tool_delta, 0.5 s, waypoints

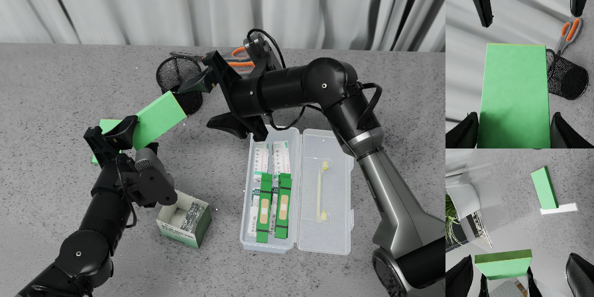R -49 644 403, -81 55 20, 47 81 -34, 73. L -146 654 354, 24 22 95, 39 87 -30, 55. Camera 859, -2 89 45, 100 2 0

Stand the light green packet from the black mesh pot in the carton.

R490480490508499499501 L500500500500500500494
